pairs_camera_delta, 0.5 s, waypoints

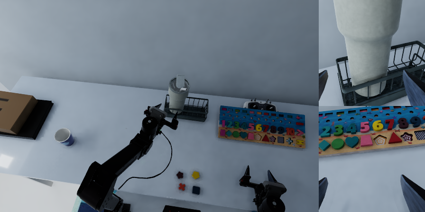R 443 291 846, 21 -70 69, 97 20 -9, 88. L 42 18 913, 51 -61 60, 86 42 -29, 87. Camera 939, 0 -54 -84

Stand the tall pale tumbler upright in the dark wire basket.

done
